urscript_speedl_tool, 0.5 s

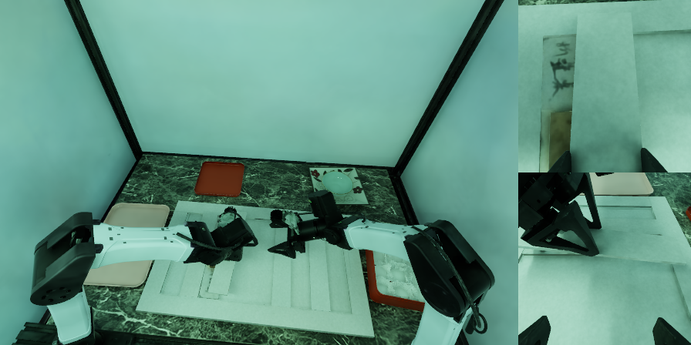R 51 705 411, -88 48 8, 9 0 100, 80. L -80 735 406, 11 81 57, 99 -3 -14, 53. Camera 817, 1 72 70, 100 -1 0

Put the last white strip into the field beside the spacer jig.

speedl(in_tool([0.000, 0.000, 0.000, 0.00, 0.00, 0.00]), a=5) # right
rq_move(40) # right
speedl(in_tool([-0.028, 0.049, 0.030, -0.01, -0.02, 0.00]), a=5) # left
rq_move(126) # left
